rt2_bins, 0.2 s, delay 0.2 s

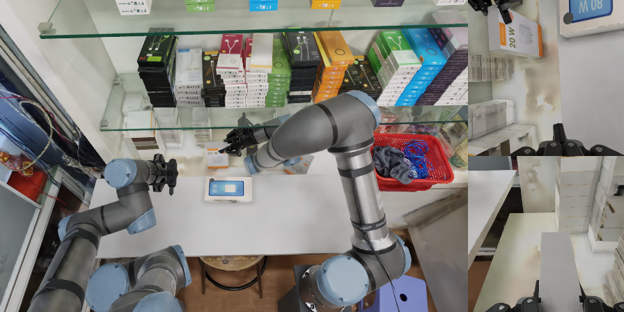R 562 17 150, 0 87 -50, 100 -1 -1, 32. L 381 209 263, 48 -14 -87, -87 5 -49, 0. Camera -114 -28 1127, 54 -1 -84, -3 -100 -1

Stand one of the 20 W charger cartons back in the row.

0 128 128 128 128 128 128 254 128 128 128 128 128 128 255
